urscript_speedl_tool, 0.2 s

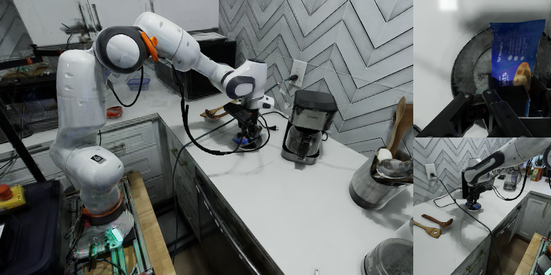R 174 539 748, 0 100 0, -49 0 87, 41. Camera 579, -1 58 81, 100 2 0

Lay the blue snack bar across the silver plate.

speedl(in_tool([0.002, -0.001, -0.003, 0.00, 0.00, 0.00]), a=5)
rq_move(157)
